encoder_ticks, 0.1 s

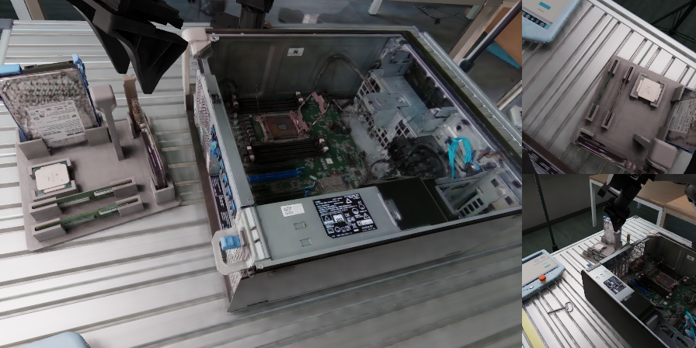R joints 2 124 132 -69 11 19, 483 -2 212, 48 -18 -86, -34 -94 0, 44. Camera 751 198 476, -60 -5 -80, -32 93 18
2070,3459,3551,1259,2175,2267,44

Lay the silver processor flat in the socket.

2038,3514,3592,1274,2193,2306,45
